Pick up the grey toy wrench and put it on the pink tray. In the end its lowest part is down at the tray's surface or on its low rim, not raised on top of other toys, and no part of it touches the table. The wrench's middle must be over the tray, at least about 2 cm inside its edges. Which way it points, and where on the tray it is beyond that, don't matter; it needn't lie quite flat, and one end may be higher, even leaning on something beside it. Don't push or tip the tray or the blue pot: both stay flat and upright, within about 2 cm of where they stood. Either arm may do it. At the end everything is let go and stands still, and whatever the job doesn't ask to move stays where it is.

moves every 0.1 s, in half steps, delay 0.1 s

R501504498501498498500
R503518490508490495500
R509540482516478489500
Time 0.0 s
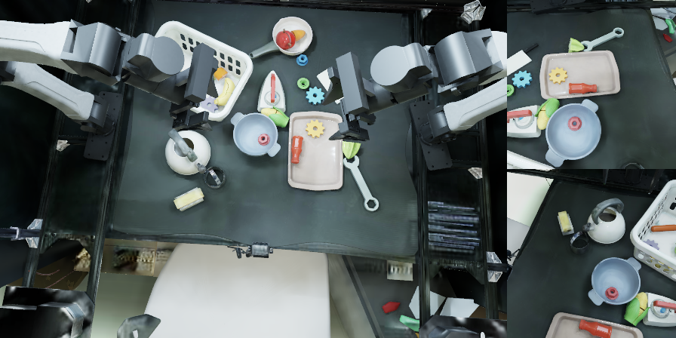C578 R535665309427567490485499599074 L476669314574567490487500401073

R517568468527464482500
R525602459537450473500
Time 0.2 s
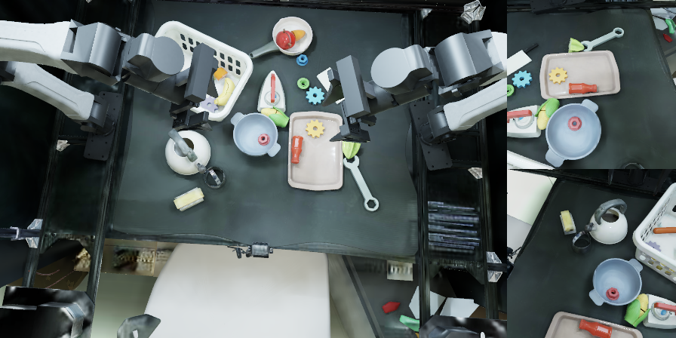C578 R535665307427567488480496598074 L476669314574567490487500401073

R536630456547438465500
R546646455553426462500
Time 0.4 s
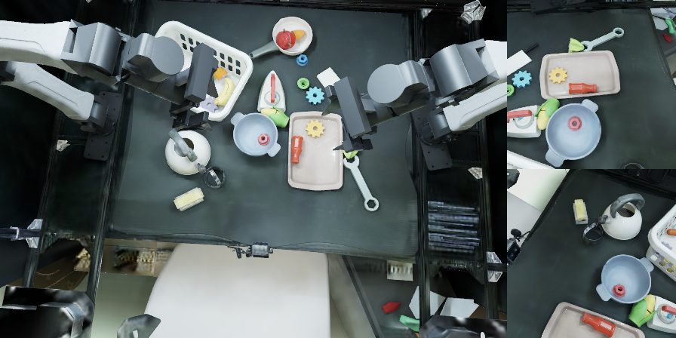C578 R537671303432572485468490594074 L476669314574567490487500401073

R556646457558416462500
R569646460560406462500
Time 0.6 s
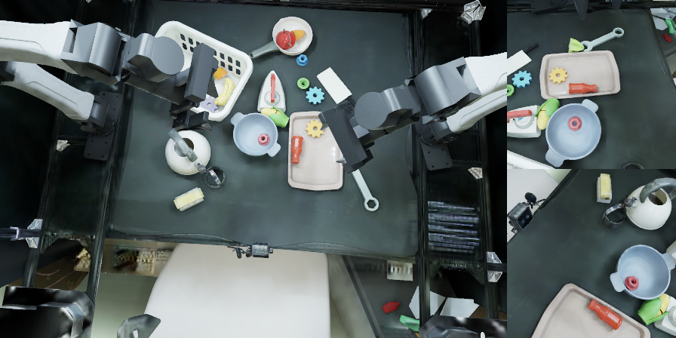C578 R540681299442579482450482585074 L476669314574567490487500401073

R577642465560400462500
R585638475559396461500
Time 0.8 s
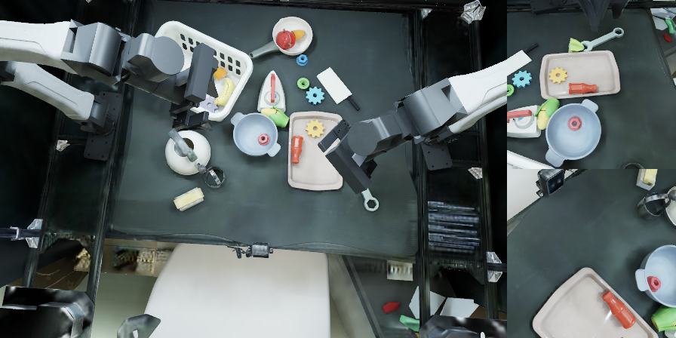C578 R545691295452586481431476568074 L476669314574567490487500401073

R592632483556394461500
R594620491552394464500
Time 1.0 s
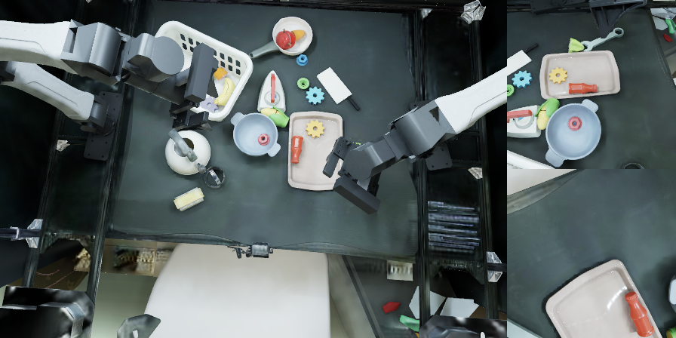C578 R551701291465592483414475545074 L476669314574567490487500401073

R593610498548398463500
R587596503542404465500
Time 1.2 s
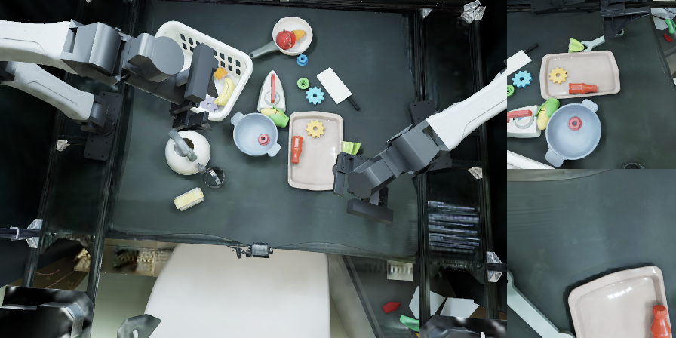C578 R557709290476596487404479518074 L476669314574567490487500401073

R579584508536414468500
R570570512529426471500
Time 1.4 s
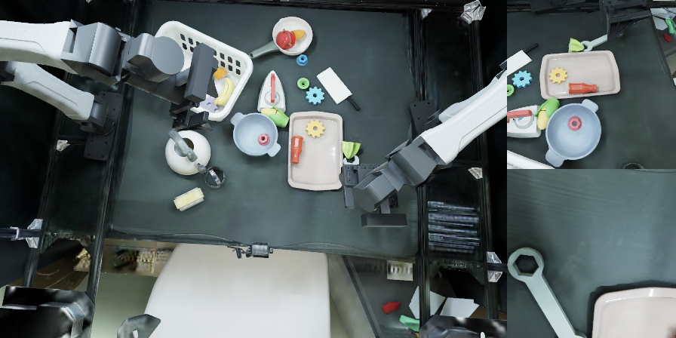C578 R563716289486599492401485494074 L476669314574567490487500401073

R559554515524440475500
R545540515520456479500
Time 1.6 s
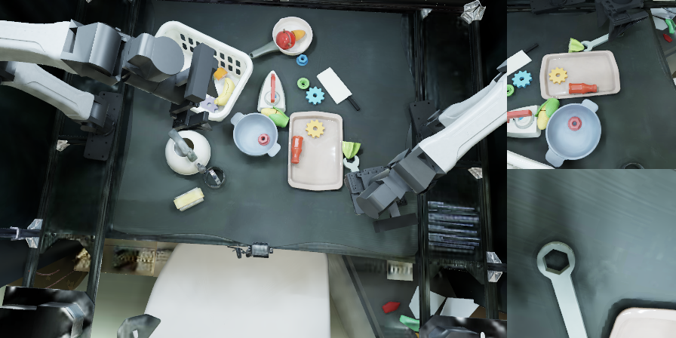C578 R567720289492600496403491476074 L476669314574567490487500401073

R531528514514472485500
R524522514510484487500
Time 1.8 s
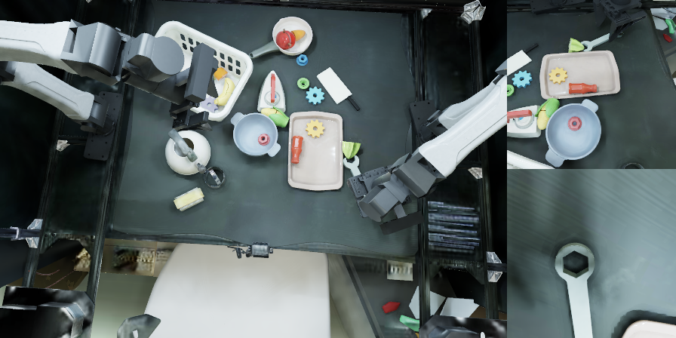C578 R569721289495600498406494466074 L476669314574567490487500401073

R523518516509490489500
R523518516509492489500
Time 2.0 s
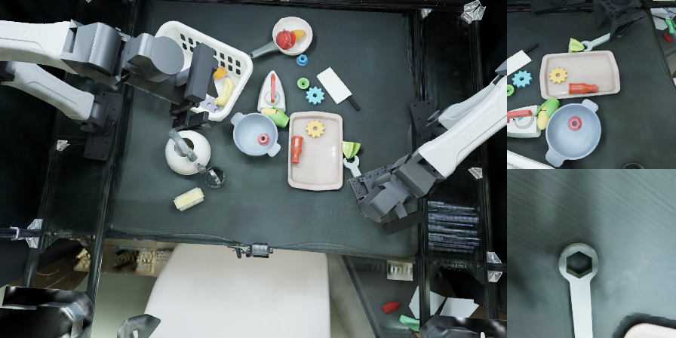C578 R569722289495600499407495464074 L476669314574567490487500401073

R524518514509494489500
R524518514509494489500
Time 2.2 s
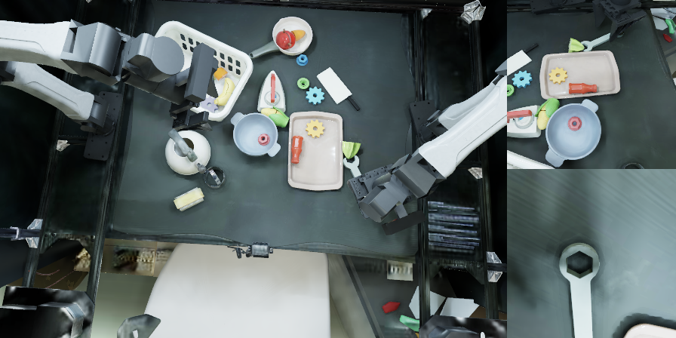C578 R569722289495600499407495463074 L476669314574567490487500401073

R521516512507496488500
R514510508505498491500
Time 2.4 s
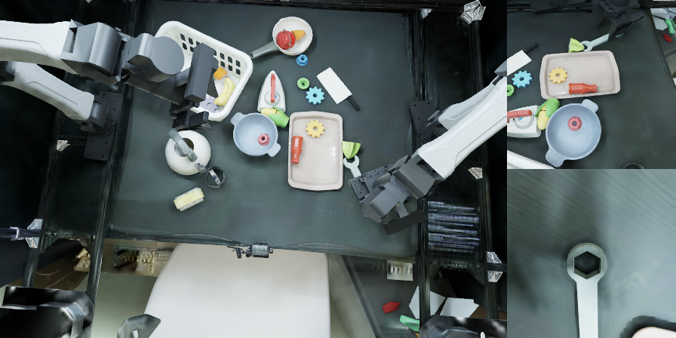C578 R571723290498600501408498462074 L476669314574567490487500401073

R507504504
hold
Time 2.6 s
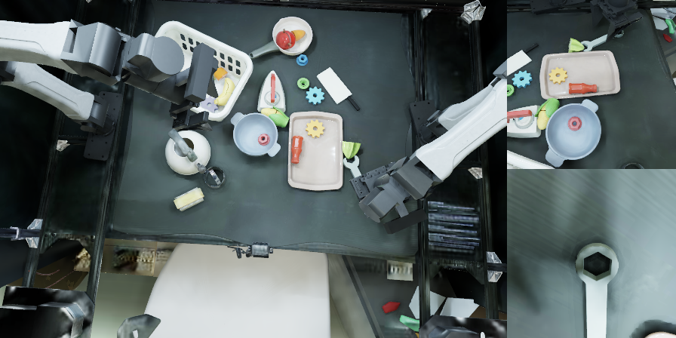C578 R572724291500600502408501461074 L476669314574567490487500401073

hold
hold
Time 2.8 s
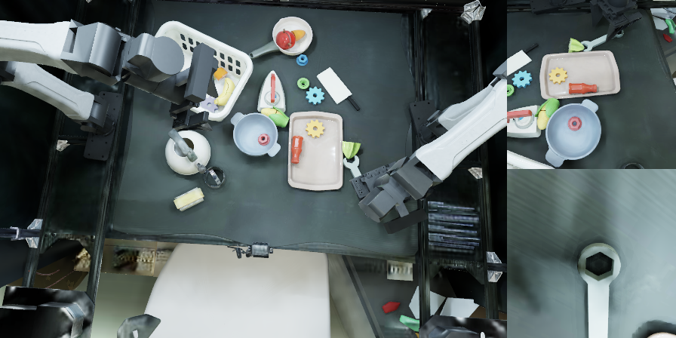C578 R572724291501600503408502461074 L476669314574567490487500401073

R498504496499500502484
R497510493499500502484
R496514491499500502495
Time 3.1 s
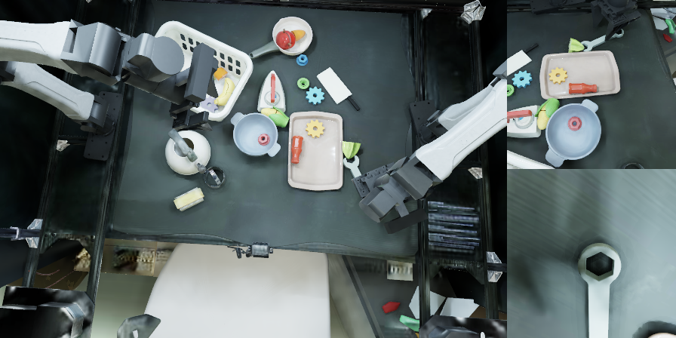C578 R572724291501600503408502461057 L476669314574567490487500401073

R494518487498500503508
R493514484
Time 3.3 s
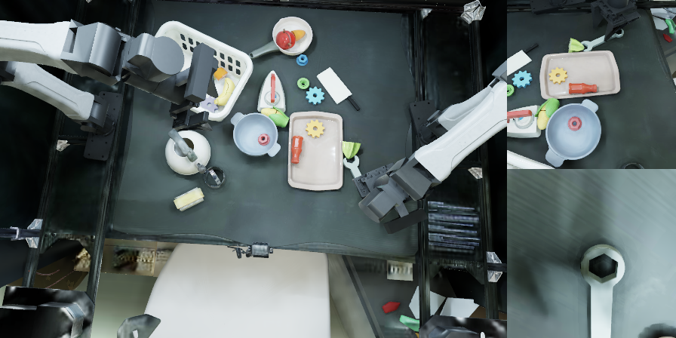C578 R573725291502600503408503460059 L476669314574567490487500401073

R492516486495502504500
R491516488495502504500
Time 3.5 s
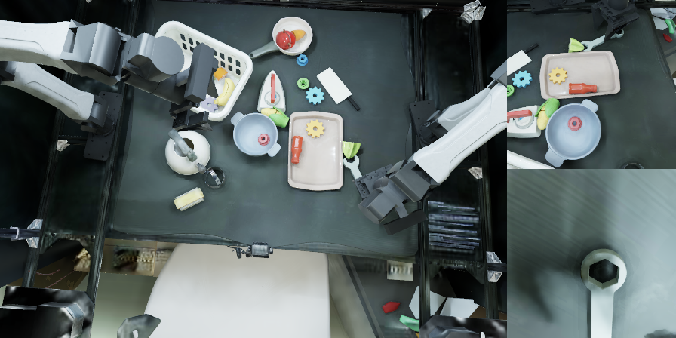C578 R573726291502600504409503460057 L476669314574567490487500401073

R492518490497504505500
R492520493
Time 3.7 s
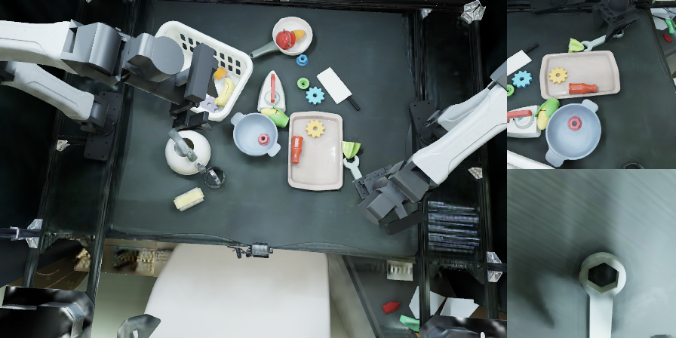C578 R573728291502600503409503460057 L476669314574567490487500401073

R491520492497504505500
R491520492497504505500
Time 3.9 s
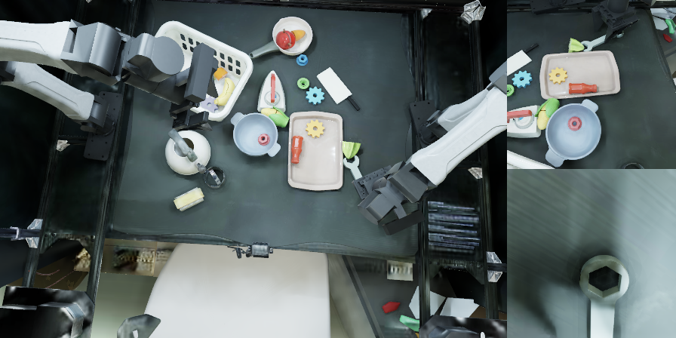C578 R573729291502600503409503460057 L476669314574567490487500401073

R489518491497504505500
R489512491497504505500
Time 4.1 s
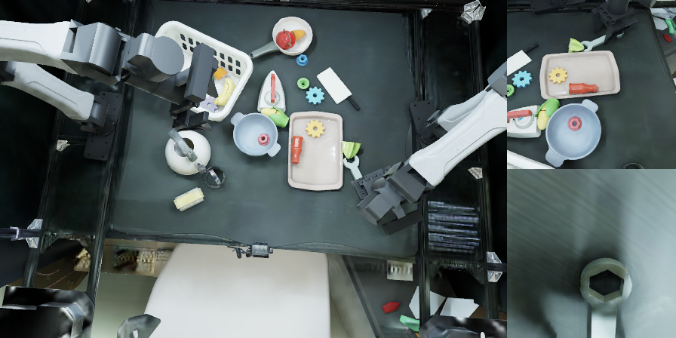C578 R573731291502600504409503460057 L476669314574567490487500401073

R489512491497504505500
R500500500500500500500
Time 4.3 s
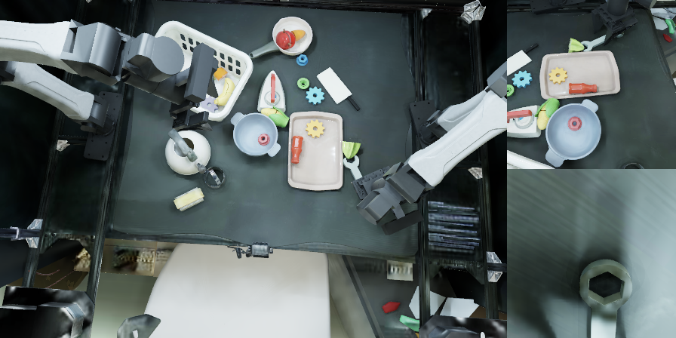C578 R573731291502600504409503459057 L476669314574567490487500401073

hold
R500498500
R500496500
R501494498
R499494497
R499492497
R499492497
R499490497499500502460
R499490497499500502460
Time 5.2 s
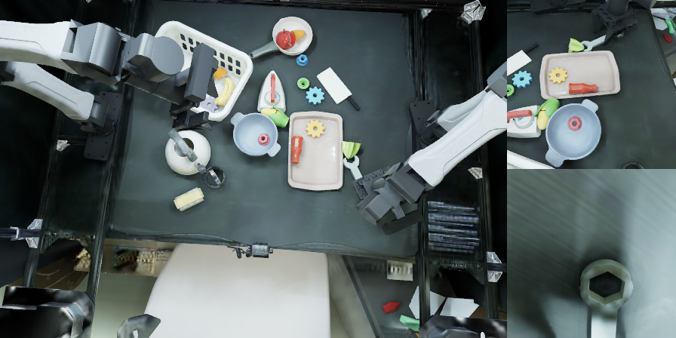C578 R573731291502600504409503459050 L476669314574567490487500401073

R498490496499500502460
R496490495498500503478
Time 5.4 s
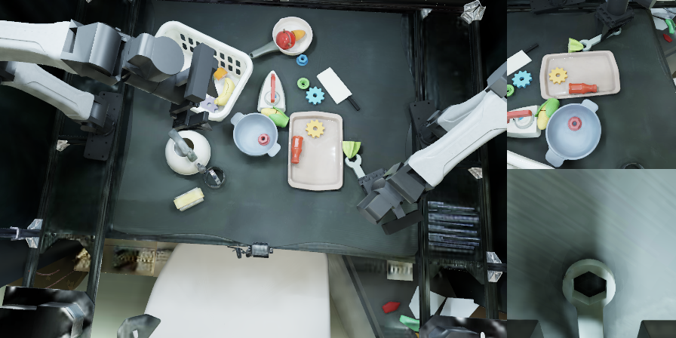C578 R574731291503600504409504459020 L476669314574567490487500401073

R494492494496502502484
R494492494496502502484
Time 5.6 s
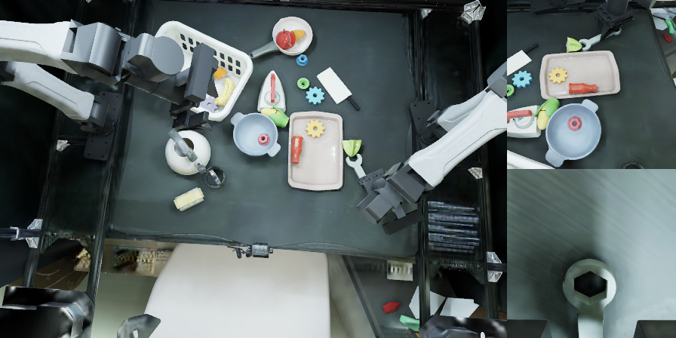C578 R574731291503600504409504459017 L476669314574567490487500401073

R494492494498502503484
R494492494
R494492494
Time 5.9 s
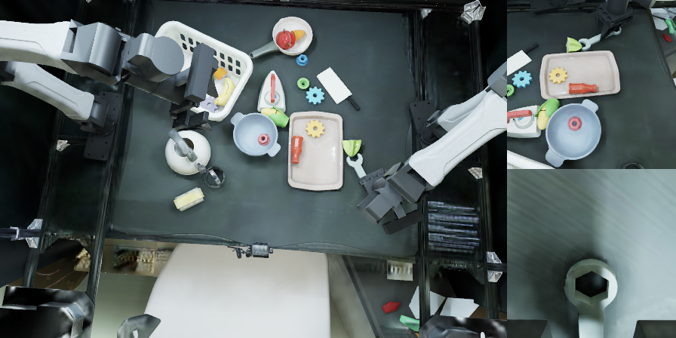C578 R574731291503600504409504459017 L476669314574567490487500401073

R494494494
R496498495
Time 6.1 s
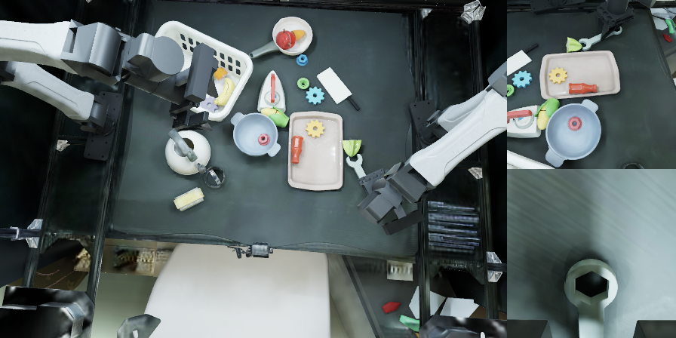C578 R573730291502600504409503459017 L476669314574567490487500401073

R498500499
hold
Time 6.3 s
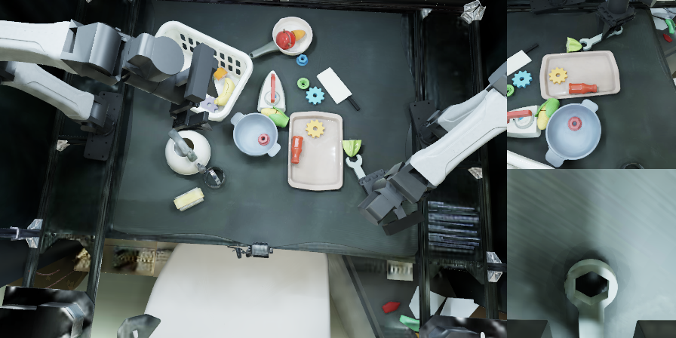C578 R573730290502600503409503459017 L476669314574567490487500401073

hold
hold
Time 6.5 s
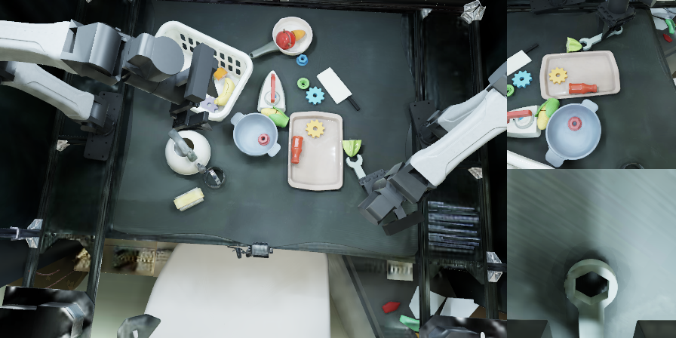C578 R573730291502600503409503460017 L476669314574567490487500401073

hold
R506494490
R510488480
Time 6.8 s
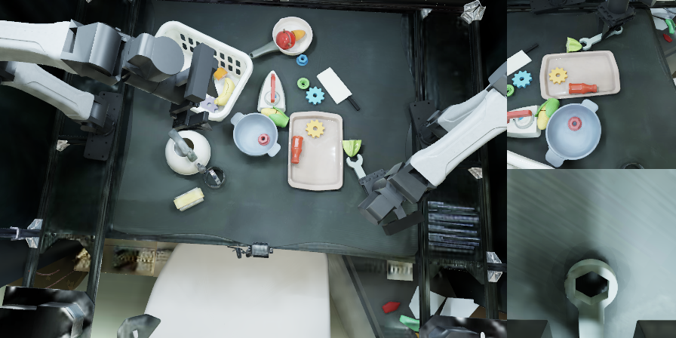C578 R574730290502600503408503460017 L476669314574567490487500401073

R512460472
R512438472
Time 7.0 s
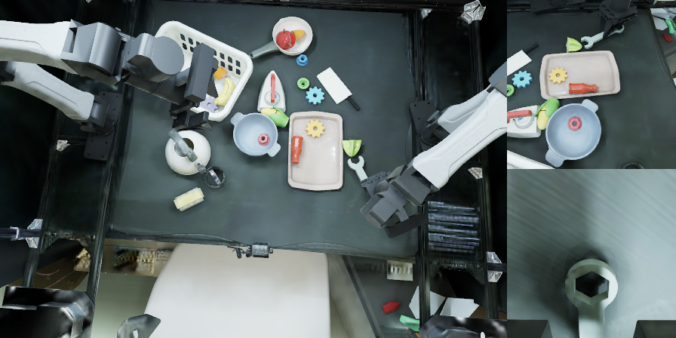C578 R574728288502600503409503459017 L476669314574567490487500401073

R507424488501516498490
R501422505501530498490
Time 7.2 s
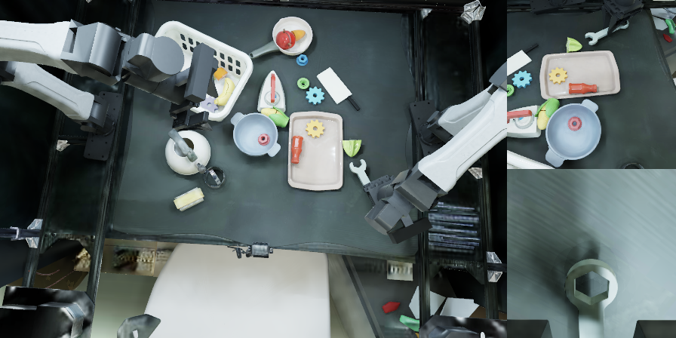C578 R574723285501600502409502459017 L476669314574567490487500401073

R488438528503542495490
R478454540504548493490
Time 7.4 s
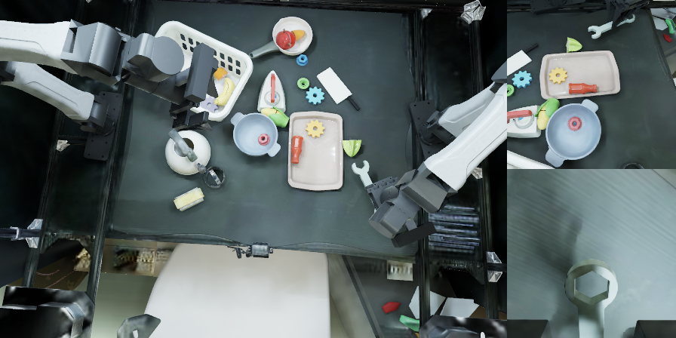C578 R573717283499600501406500465017 L476669314574567490487500401073

R464472548507552492490
R459486548505552491490
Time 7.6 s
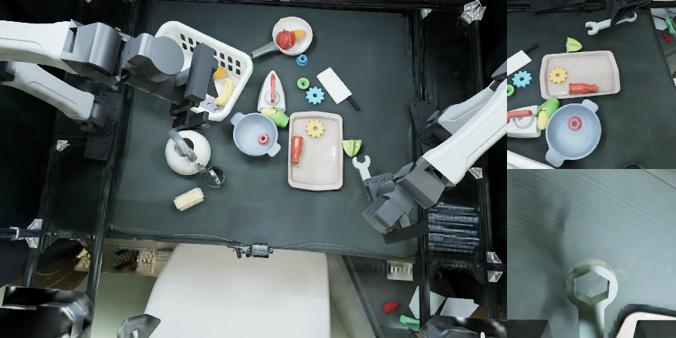C578 R570712286499600501403499477017 L476669314574567490487500401073

R455502543505550491490
R455510543505550491490
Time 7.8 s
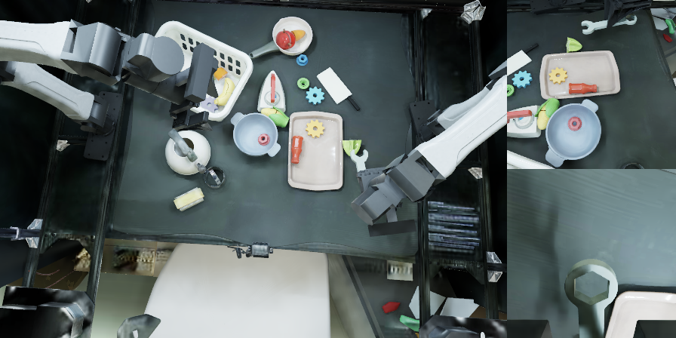C578 R566710289500600501400500491017 L476669314574567490487500401073

R452510541504550493490
R449510537501550494490
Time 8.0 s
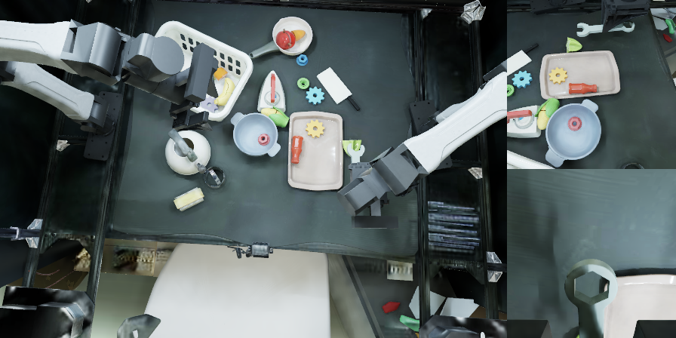C578 R562710292501600502400501504017 L476669314574567490487500401073

R447510538500552496490
R448510536501552494490
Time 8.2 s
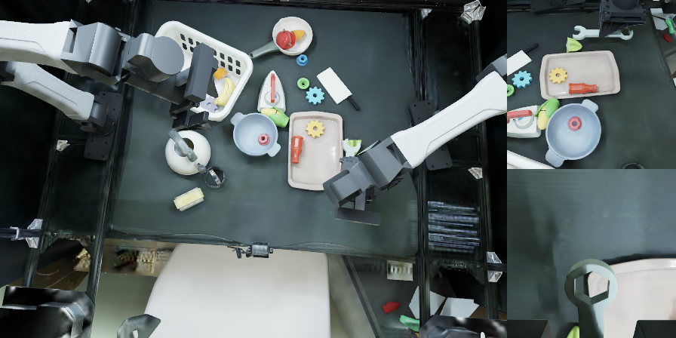C578 R557710295501600502402501517017 L476669314574567490487500401073

R448512536501550494490
R449516534501550494490
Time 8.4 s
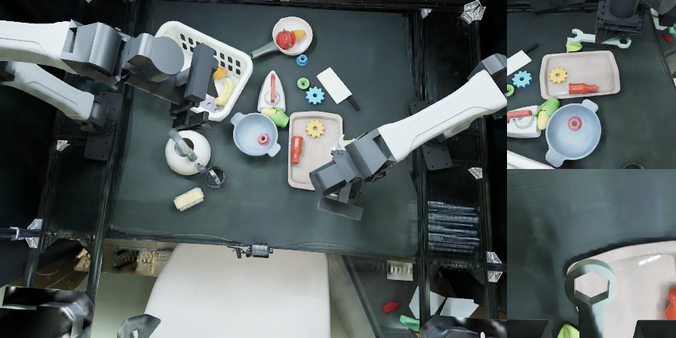C578 R552710298501600502405500530017 L476669314574567490487500401073

R452524537501550494490
R459528533500548493490
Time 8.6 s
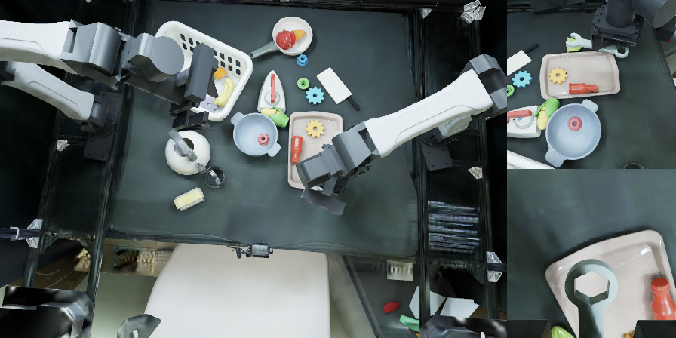C578 R547710300501600501409500542017 L476669314574567490487500401073

R473528526500538493490
R480532518500532493490
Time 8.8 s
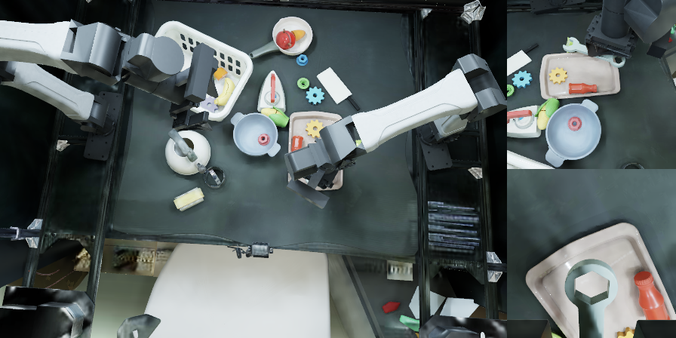C578 R543711303501600501415500553017 L476669314574567490487500401073

R486534512499528495490
R485534510500524496490
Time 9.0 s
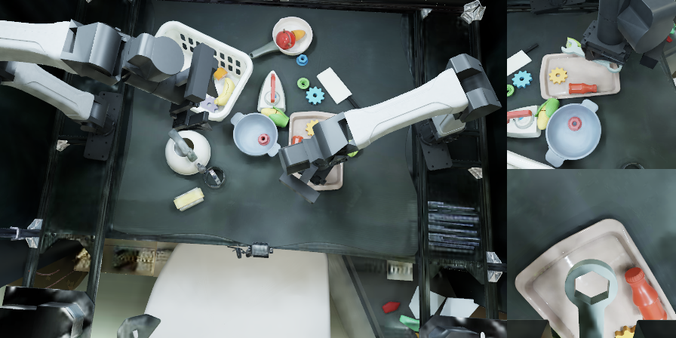C578 R542713304502600502419501559017 L476669314574567490487500401073

R485536510499520497490
R484534507498514499490
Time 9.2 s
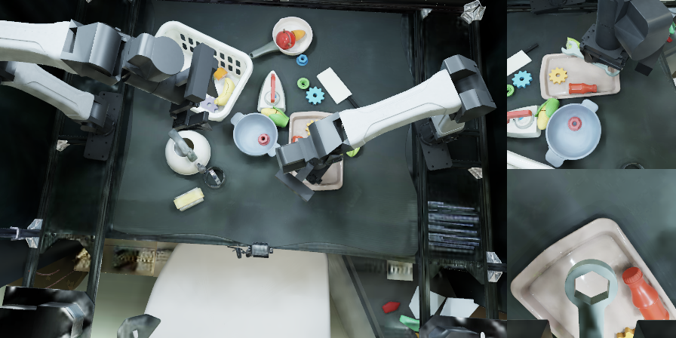C578 R542714305504600502423502563017 L476669314574567490487500401073

R485534505498510499490
R487534506498508499490
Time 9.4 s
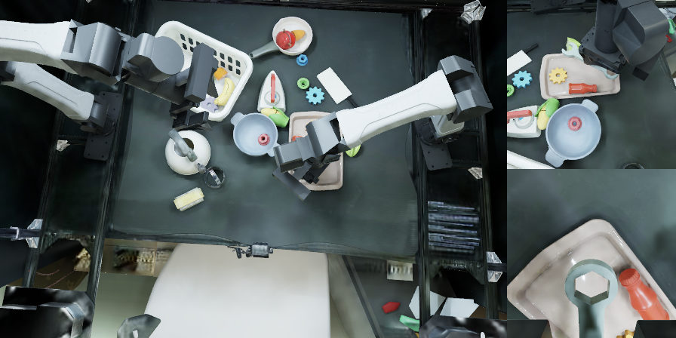C578 R541715305503600502424502565017 L476669314574567490487500401073

R491532506499506497490
R494532506
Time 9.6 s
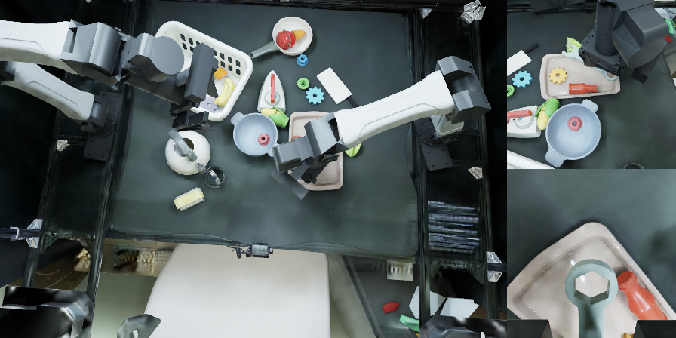C578 R540716305503600501425501566017 L476669314574567490487500401073

R497536505
R499534506
